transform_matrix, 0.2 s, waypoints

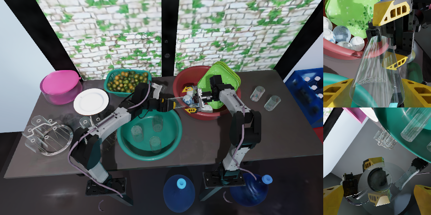R 353 -136 256, 4 98 -21, -77 -10 -63, 87. L 328 -55 268, 22 -89 -39, -65 -44 62, 55. Camera -197 4 995, 57 -1 -82, -6 -100 -3
right matrix: 0.634 -0.772 0.044 0.353 -0.187 -0.097 0.978 -0.136 -0.750 -0.628 -0.206 0.256; gripper: 0.087
left matrix: 0.726 -0.651 0.222 0.328 -0.118 -0.436 -0.892 -0.055 0.678 0.621 -0.393 0.268; gripper: 0.055

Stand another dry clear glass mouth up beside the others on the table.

right matrix: 0.559 -0.828 0.045 0.350 -0.207 -0.086 0.975 -0.119 -0.803 -0.554 -0.219 0.246; gripper: 0.086
left matrix: 0.722 -0.654 0.224 0.328 -0.115 -0.434 -0.894 -0.055 0.682 0.619 -0.388 0.268; gripper: 0.015
